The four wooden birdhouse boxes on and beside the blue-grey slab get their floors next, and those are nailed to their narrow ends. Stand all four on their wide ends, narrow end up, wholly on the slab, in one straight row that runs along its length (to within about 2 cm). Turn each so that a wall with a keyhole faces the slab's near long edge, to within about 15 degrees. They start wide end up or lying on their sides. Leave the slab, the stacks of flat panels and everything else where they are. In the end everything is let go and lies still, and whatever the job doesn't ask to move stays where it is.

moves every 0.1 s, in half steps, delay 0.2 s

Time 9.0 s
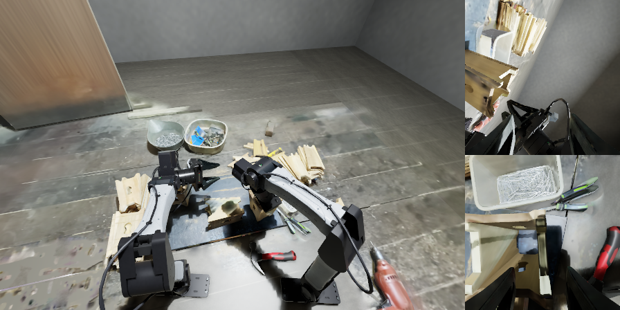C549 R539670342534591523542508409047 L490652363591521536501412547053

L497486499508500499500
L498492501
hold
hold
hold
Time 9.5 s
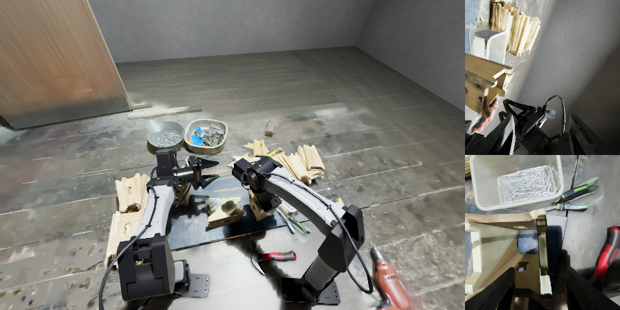C549 R539669342533591523542508409047 L490649363591518537501409542053

hold
R508518510507496502500
R518536517513494502500
R524550522511494503500
R523546526512494505500
R519538532513496506500
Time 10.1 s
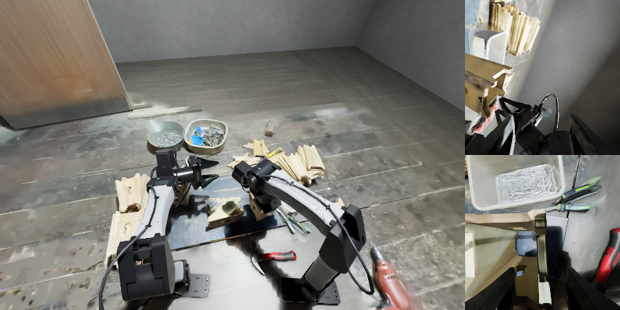C549 R540674342534591524543508410047 L489649363591518537500409542053

R519542527509496503500
R518534522508498504500
R514526518508498504500
R509512516508498504460
R508504510507496502460
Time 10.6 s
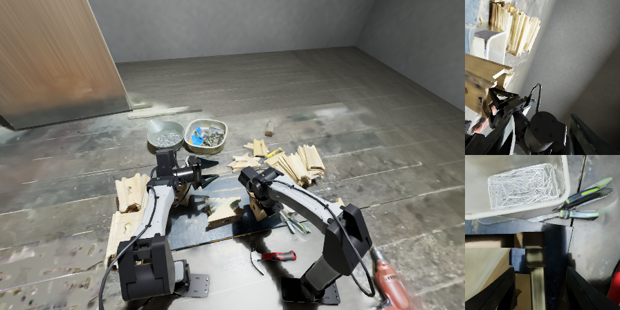C549 R544684344534590525543509410047 L489649363591518537500409542053

R507500508505496503472
R509500503504498501489
R509498503504498501489
R511496501502498499489
R512486498
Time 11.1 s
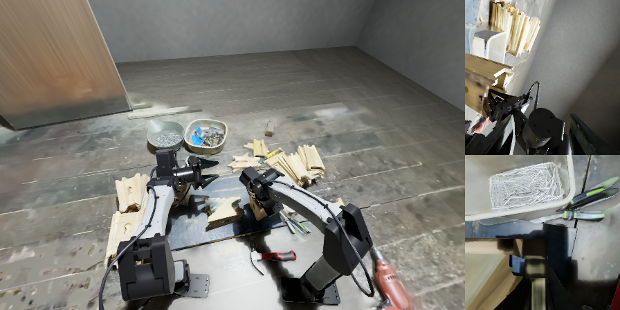C549 R544685346534590526543510410011 L489649363591518537500409542053

R513476496499498498490
R511458496
R508440498500496500490
R499424504506494511490
R497418505508494518490
R496410508512492530490
R495398510517490541490
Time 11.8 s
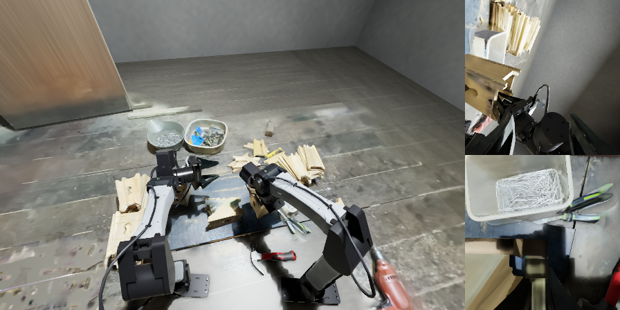C549 R544678346533591527544510411011 L489649363591518537500409542053

R490402516522486549490
R483408520524482553490
R474428531526478555490
R462440544529474556490
R455454557531472557490
